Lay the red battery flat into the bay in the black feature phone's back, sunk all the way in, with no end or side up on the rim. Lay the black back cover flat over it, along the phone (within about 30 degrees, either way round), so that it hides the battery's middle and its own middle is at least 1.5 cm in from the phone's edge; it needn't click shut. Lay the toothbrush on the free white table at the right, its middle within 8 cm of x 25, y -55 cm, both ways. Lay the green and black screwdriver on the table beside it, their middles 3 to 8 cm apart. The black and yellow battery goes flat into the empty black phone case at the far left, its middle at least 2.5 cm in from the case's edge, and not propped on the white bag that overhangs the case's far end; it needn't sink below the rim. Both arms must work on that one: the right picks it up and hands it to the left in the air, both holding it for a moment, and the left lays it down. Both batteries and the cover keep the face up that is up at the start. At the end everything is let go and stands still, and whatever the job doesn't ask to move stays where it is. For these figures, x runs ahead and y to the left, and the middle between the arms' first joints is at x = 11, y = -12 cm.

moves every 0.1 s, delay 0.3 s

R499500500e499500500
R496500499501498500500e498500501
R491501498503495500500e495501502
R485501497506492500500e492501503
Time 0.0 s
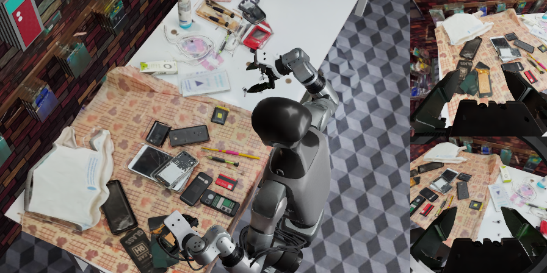C560 R539873520419559500503504600082e599870499 L481878398449558563574493567082e534876368

R480502496508489500500e490501504
R476503493510486500500e488501505
R472503491512484501500e485501505
R468503488514481501500e483501506
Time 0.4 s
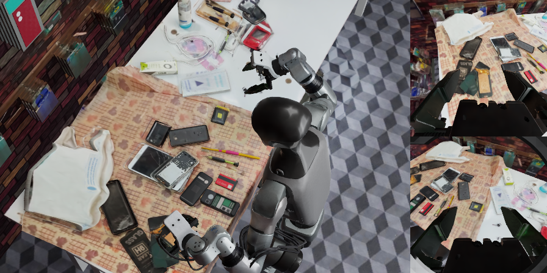C560 R535874518419559496494499600082e597870500 L481878398449558563574493567082e534876368

R465504484516479501500e481500506
R463505479518476501500e479499507
R461505474520474501500e478498507
R461506470521471502500e476497507
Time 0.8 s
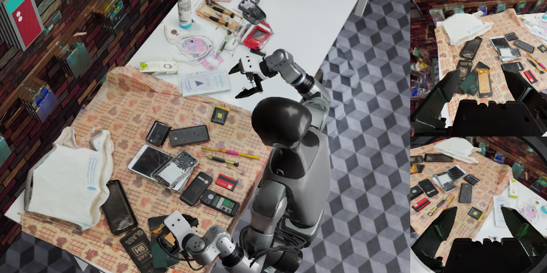C560 R525875514420559487474485595082e592870501 L481878398449558563574493567082e534876368

R463508465522469502500e476496506
R466510461524467502500e476495505
R469512456525465502500e475493505
R474515453525464503500e475492504
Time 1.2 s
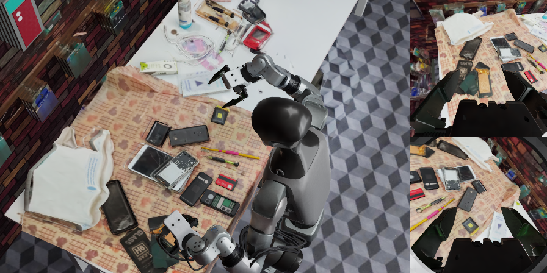C560 R511877504425562475446464576082e584870504 L481878398449558563574493567082e534876368

R481518452526462502500e476491504
R487521452526461502500e476489503
R494524454526460501500e476488503
R502528458525459500500e478487502
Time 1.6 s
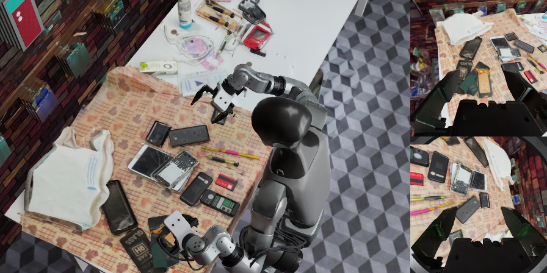C560 R502882488436568464423446534082e575867505 L481878398449558563574493567082e534876368

R509530463524459499500e479487501
R515532470524460498500e480486500
R521533478523461496500e481486500
R525534487522462494500e482485500
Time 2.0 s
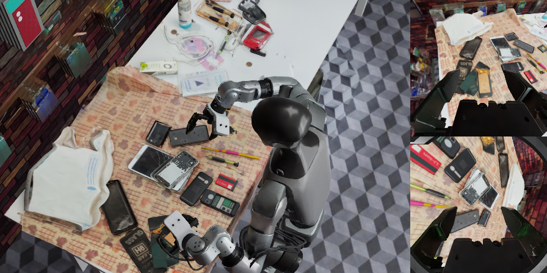C560 R502891473455580460420444478082e567863506 L481878398449558563574493567082e534876368

R528532496521464492500e484485499
R530530503519466491500e485485499
R530526510518469491500e487486499
R529522515517472490500e489487499
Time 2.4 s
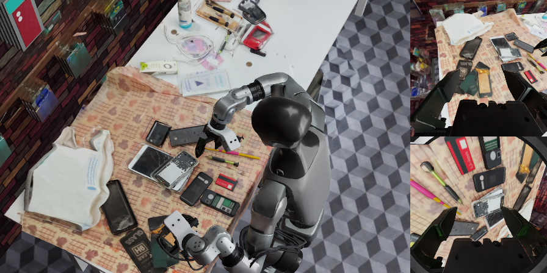C560 R510903468477592468438461432082e561858506 L481878398449558563574493567082e534876368

R527517519515476490500e490488499
R524513520513479491500e491488499
R520509519511483492500e493489499
R516506518510486493500e494491499
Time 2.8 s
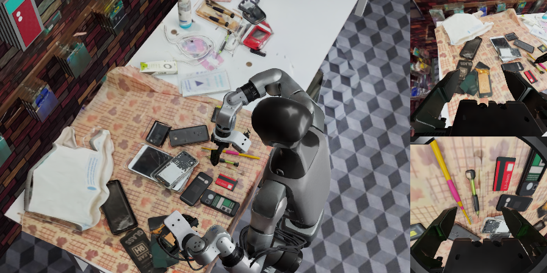C560 R521912473497599484463484409082e557854505 L481878398449558563574493567082e534876368

R511503514507490495500e495493499
R505500509504494497500e497495499
R500498504502497499500e498497499
R498497503
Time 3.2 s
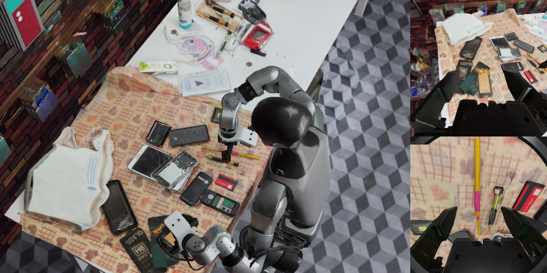C560 R528915479509600496479498402082e555852505 L481878398449558563574493567082e534876368

R497497502
R497497501
R497497500
R497497500
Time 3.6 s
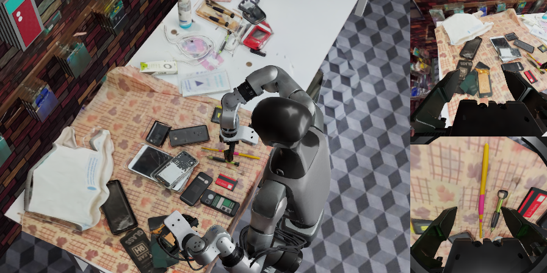C560 R529915480510599497481499402082e555851505 L481878398449558563574493567082e534876368

R497498499
R497498499
R498498499
R499499499
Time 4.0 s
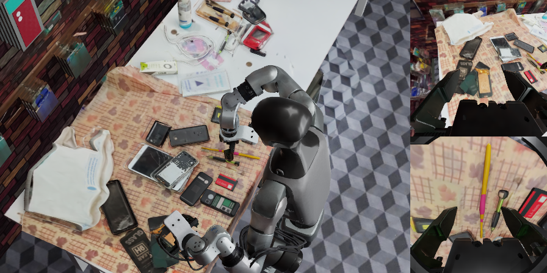C560 R528915480510599498481500402082e554851505 L481878398449558563574493567082e534876368

hold
hold
R497501499500499501460
R495502498500499501460
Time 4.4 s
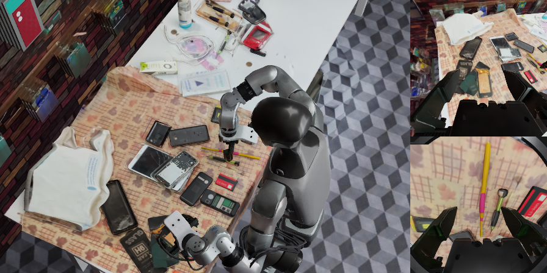C560 R528915480510599498481500402082e554851505 L481878398449558563574493567082e534876368

R493503498500498501460
R494504499500498501475
R496505500500499501487
R497506500
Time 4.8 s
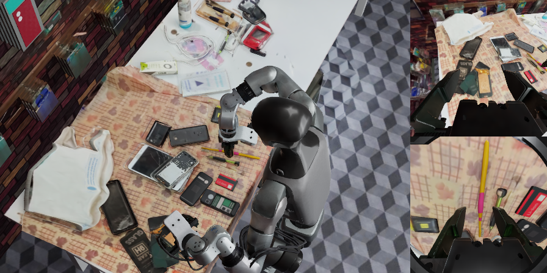C560 R527915479510600498482500402037e554851504 L481878398449558563574493567082e534876368

R498507500
R499509500
R500509501
R500509501
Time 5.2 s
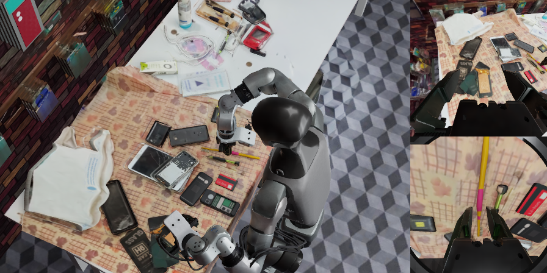C560 R526917479509600498483499401024e552852503 L481878398449558563574493567082e534876368

R501509501
R502509501
R501509501
R500500500
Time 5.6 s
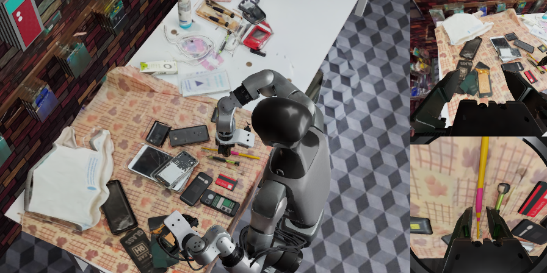C560 R525919479508600498483499401024e552853502 L481878398449558563574493567082e534876368

R500500500500500500500
hold
hold
R501501501500500500476
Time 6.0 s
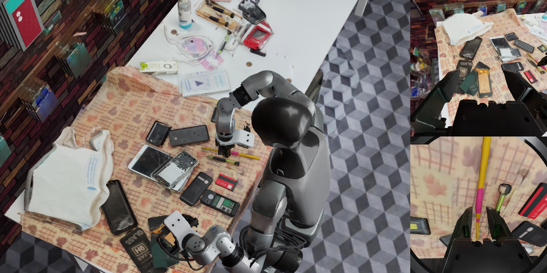C560 R525919479508600498484499401024e552854502 L481878398449558563574493567082e534876368

R501501501500500500476
R501501501500500500489
R501501501500500500490
R501501501500500500490
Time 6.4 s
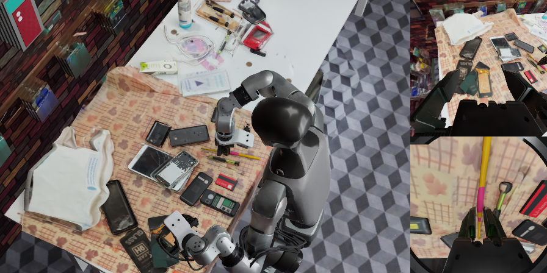C560 R524919479508600498484499401011e552853502 L481878398449558563574493567082e534876368

R501501500500500500490
hold
hold
hold
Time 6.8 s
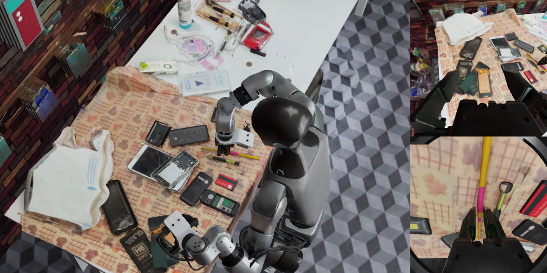C560 R524919479508600498483499401011e552853502 L481878398449558563574493567082e534876368

hold
R501489500
R501477500
R508467506500507500490
R513465512499513500490
R520473519499520500490
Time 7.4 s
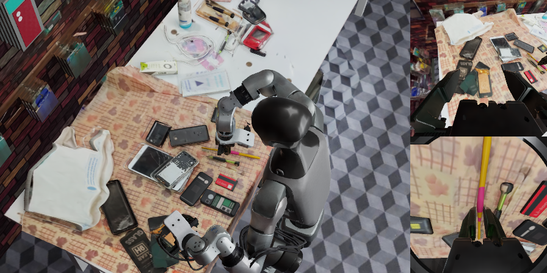C560 R525917480508600499483500401011e554852504 L481878398449558563574493567082e534876368

R522482520498521501490
R523489522498522502490
R523492522499522502490
R522494522499522502490
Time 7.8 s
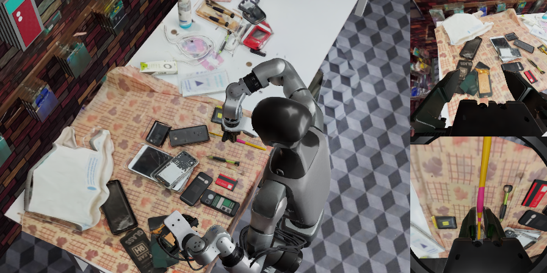C560 R532908488509600498463501407011e563845509 L481878398449558563574493567082e534876368

R522495523499523502490
R522496524498523502490
R522496524498523502490
R522497525499523501490
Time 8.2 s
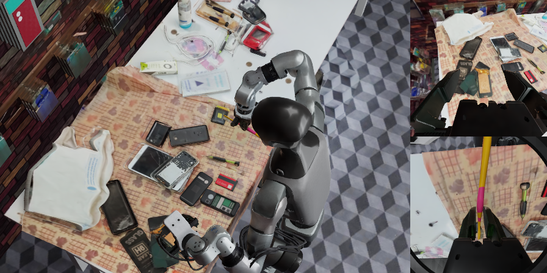C560 R542906497507600497439502421011e576840512 L481878398449558563574493567082e534876368

R523498526499523501490
R524499527499524501490
R526499529500525501490
R526500528500525500490
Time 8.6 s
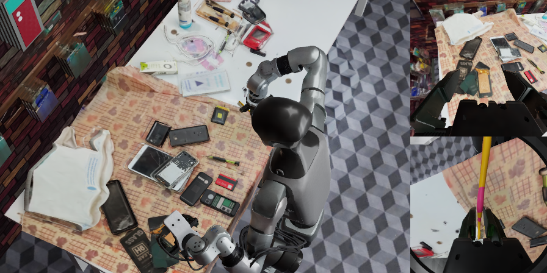C560 R550905506505600494420500440011e585835511 L481878398449558563574493567082e534876368

R526500529500525500490
R527501530499525500490
R528501530499525501490
R529502531500525500490
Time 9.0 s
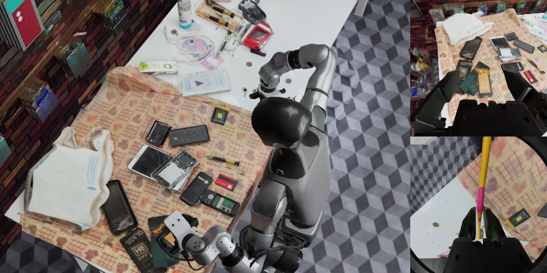C560 R559905515503600493406500465011e591832509 L481878398449558563574493567082e534876368

R529503531501525500490
R530504532501526500490
R530506532500526500490
R528509530500524500490
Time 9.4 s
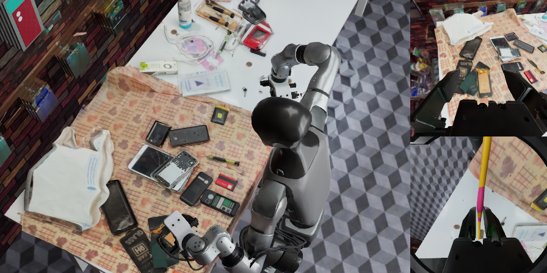C560 R568906525500600492400500492011e592832508 L481878398449558563574493567082e534876368

R525511527501521500490
R523509524502518500490
R516504517502512500490
R511506512502507500490
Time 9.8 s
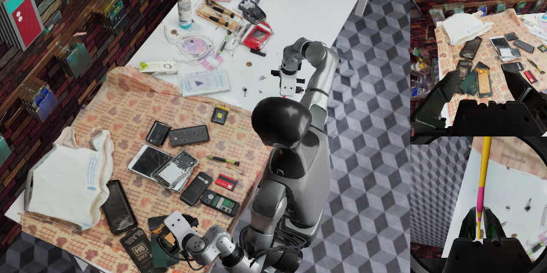C560 R576910534498600491402500519011e591835510 L481878398449558563574493567082e534876368

R509509508501505499490
R509511506501504498490
R509508508502504499490
R509506507502503499491
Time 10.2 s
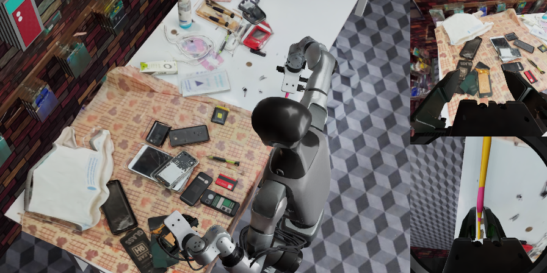C560 R578914537496600491404499528011e590840511 L481878398449558563574493567082e534876368

R509505507502503499490
R509504507502503498490
R509505506501503498491
R509505506501503498491
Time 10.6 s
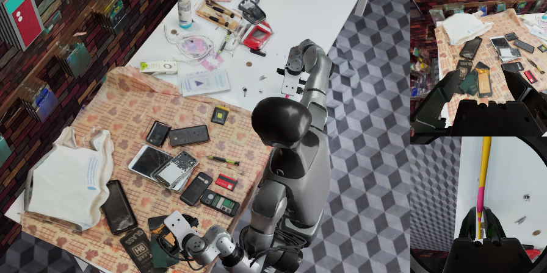C560 R579917538496600491405499530011e589844511 L481878398449558563574493567082e534876368

R509502505501503498490
R509499504502502498490
R508499503501501498514
R508499503501501498514
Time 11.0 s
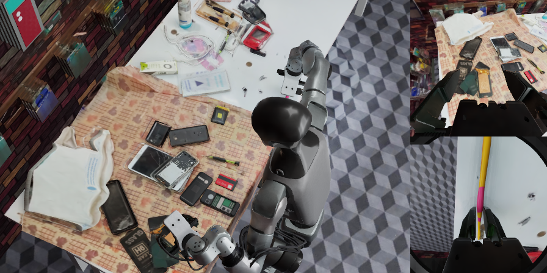C560 R579919539495600491405498532011e588847511 L481878398449558563574493567082e534876368

R509499504501501497512
R509499503501501497500
R507499503
R504499502
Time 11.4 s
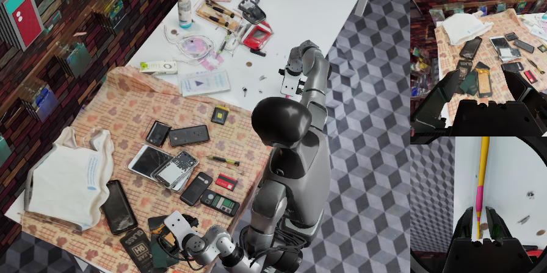C560 R579919539495600491405498532024e588847511 L481878398449558563574493567082e534876368

R503499502
R502499502
hold
hold
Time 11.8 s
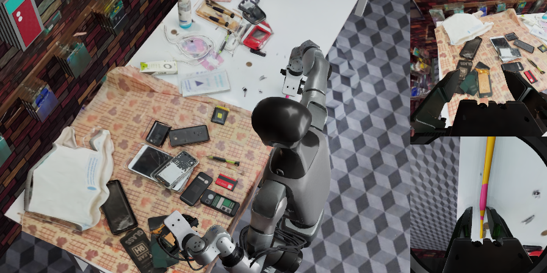C560 R581919539497600492406500533024e588847511 L481878398449558563574493567082e534876368

hold
hold
R499487499
R499475499
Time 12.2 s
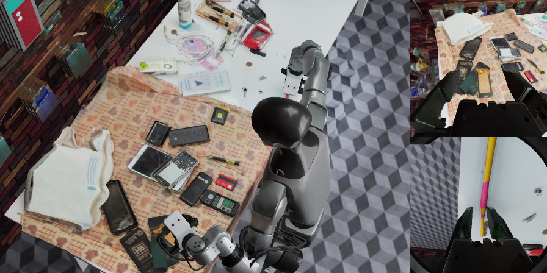C560 R581919540497600493406500533024e588846511 L481878398449558563574493567082e534876368

R489469489500493500500
R478472477499486501500
R471482469499481500500
R469492465498478499500
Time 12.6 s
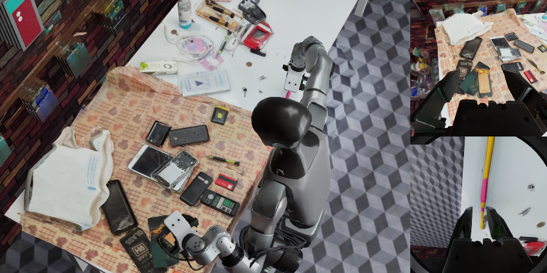C560 R581912540497600494405499533024e590840510 L481878398449558563574493567082e534876368

R474498474499483500500
R474498477500483501500
R472498475500482501500
R474497478500484501500
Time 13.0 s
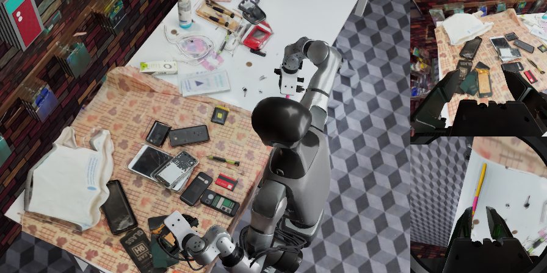C560 R573906529499600491401500511024e593831508 L481878398449558563574493567082e534876368

R473497477501483501500
R471498475501481501500
R474498479501483502500
R472498477500482502500
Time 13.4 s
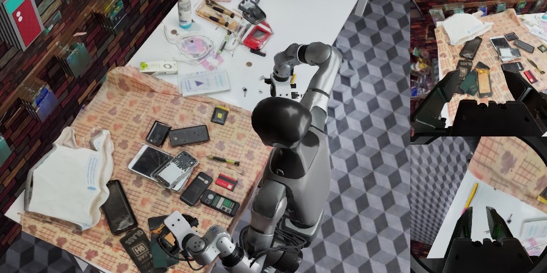C560 R566906522501600491400501494024e593831508 L481878398449558563574493567082e534876368

R470498475500481502500
R472498478500484502500
R472498476500483502500
R469498473501481502500
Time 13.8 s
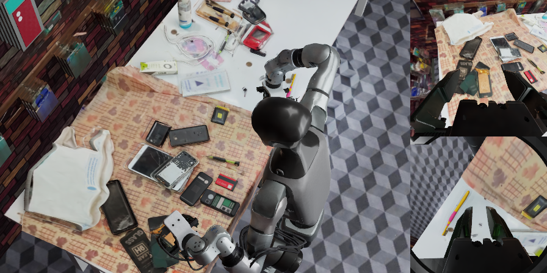C560 R559906515503600491403501475024e591832509 L481878398449558563574493567082e534876368

R471497477501483502500
R472497476501483502500
R470497474500481502500
R472497476500483503500
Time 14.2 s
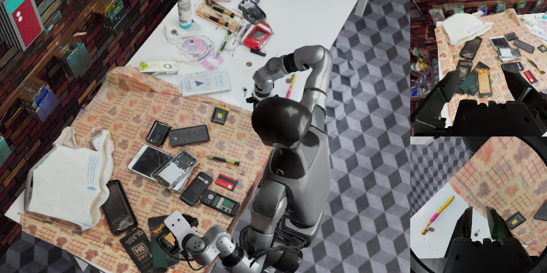C560 R551907506505599491410501457024e586835511 L481878398449558563574493567082e534876368

R472496477500483503500
R470496474501481503500
R472496476500483503500
R472497477500484503500
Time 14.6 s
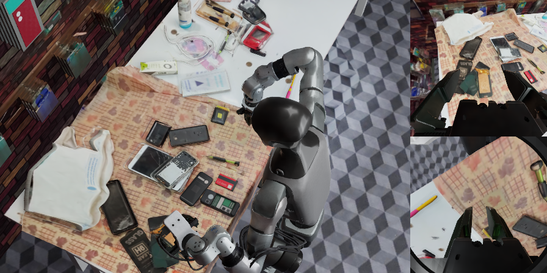C560 R545907499508599493419502442024e579839512 L481878398449558563574493567082e534876368

R469497474500482503500
R471496477500484504500
R473496477500483503500
R471497475500482503500
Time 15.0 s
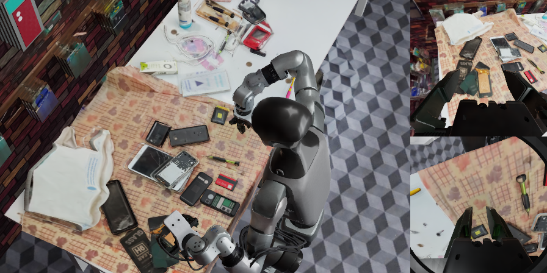C560 R536908490509599493433501426024e570843511 L481878398449558563574493567082e534876368

R472498476500484503500
R476499480500485502500
R477499482501486502500
R476498479500485503500
